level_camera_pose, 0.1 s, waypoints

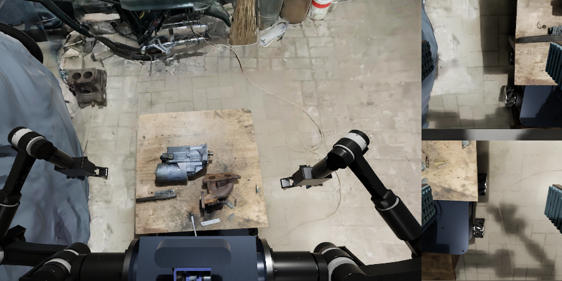R 314 1010 208, -5 100 -1, 100 5 7, 83. L -489 1025 251, 0 100 1, 100 0 5, 84. Camera 1346, -2 93 37, 100 2 0
R578752302495600499600505507083 L378756313500600501600500505084

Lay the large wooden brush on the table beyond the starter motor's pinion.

R574754302495600499600505508083
